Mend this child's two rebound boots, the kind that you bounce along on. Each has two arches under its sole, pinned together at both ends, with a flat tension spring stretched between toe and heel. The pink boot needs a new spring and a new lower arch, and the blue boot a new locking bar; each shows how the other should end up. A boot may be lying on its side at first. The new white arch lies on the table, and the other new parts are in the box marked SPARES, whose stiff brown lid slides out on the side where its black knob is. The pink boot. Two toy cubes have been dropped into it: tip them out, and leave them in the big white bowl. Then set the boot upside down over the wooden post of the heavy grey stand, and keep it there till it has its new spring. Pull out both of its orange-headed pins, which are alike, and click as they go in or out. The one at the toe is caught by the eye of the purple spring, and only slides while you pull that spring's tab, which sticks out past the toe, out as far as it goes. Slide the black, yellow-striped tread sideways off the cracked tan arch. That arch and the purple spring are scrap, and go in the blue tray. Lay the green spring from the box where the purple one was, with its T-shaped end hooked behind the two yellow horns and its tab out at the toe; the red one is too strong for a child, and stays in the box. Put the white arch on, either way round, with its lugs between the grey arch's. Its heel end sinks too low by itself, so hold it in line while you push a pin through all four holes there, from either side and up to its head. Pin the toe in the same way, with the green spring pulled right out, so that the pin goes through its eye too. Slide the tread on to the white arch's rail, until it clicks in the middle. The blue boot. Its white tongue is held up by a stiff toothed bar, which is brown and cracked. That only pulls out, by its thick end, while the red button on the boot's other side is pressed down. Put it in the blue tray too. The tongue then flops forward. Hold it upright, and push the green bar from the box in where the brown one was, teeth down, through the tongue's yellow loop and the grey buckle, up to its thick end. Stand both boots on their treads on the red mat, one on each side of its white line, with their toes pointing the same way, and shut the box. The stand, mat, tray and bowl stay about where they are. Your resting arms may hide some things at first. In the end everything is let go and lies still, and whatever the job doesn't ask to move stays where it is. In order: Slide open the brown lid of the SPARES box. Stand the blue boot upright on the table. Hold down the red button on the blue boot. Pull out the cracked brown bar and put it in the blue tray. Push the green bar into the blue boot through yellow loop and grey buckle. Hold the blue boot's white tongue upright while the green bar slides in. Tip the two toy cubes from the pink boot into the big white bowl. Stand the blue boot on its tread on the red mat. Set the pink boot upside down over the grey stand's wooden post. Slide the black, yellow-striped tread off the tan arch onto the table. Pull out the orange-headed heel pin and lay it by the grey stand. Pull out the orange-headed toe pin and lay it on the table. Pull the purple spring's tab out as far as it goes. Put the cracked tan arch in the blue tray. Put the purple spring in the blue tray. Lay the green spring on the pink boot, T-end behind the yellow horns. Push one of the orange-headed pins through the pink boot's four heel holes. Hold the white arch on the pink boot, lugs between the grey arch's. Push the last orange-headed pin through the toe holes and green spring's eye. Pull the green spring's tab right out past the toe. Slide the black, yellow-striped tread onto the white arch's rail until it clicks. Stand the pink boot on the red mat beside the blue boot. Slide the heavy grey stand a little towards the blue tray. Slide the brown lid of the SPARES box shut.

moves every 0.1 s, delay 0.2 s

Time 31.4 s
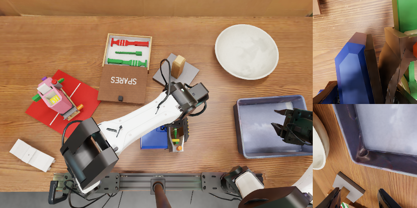C572 R598661294485587547485545412039 L513679295490598515598512483046

L504504489498519484490
L506506491500520485490
L508505491501521484490
L509503491502522485490
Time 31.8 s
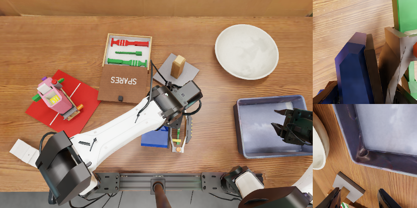C572 R598661294485587547485545412039 L516675295514597521595493469046

L510503491503523485490
L511504491504524485490
L510504490505524485490
L510504490506524486490
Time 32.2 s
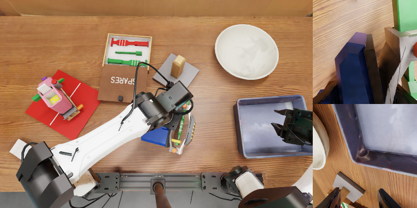C572 R598661294485587547485545412039 L519673296533591524586481453046

L511503490508524487490
L511503490509524487490
L511503490510524487490
L510503489510524488490
